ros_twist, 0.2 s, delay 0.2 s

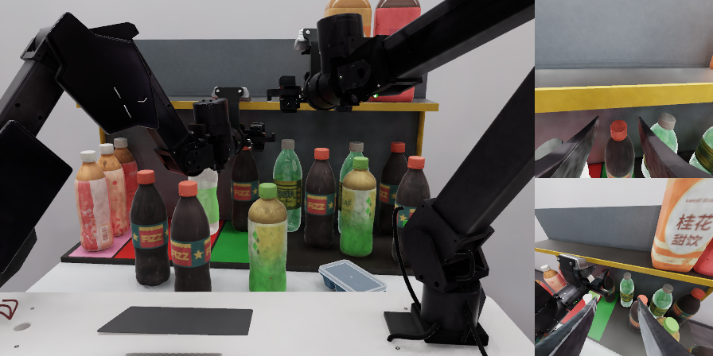R 331 -143 330, 94 28 -21, 29 -96 0, 54. L 481 -13 249, 99 -15 5, -15 -99 -1, 54. Camera -465 -119 404, 96 5 -27, 5 -100 0

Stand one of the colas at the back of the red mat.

right_twist: {linear: {x: 0.000, y: 0.000, z: 0.000}, angular: {x: 0.00, y: 0.00, z: 0.00}}
right_gripper: {position: 0.055}
left_twist: {linear: {x: 0.029, y: -0.001, z: -0.069}, angular: {x: -0.01, y: 0.02, z: 0.03}}
left_gripper: {position: 0.044}
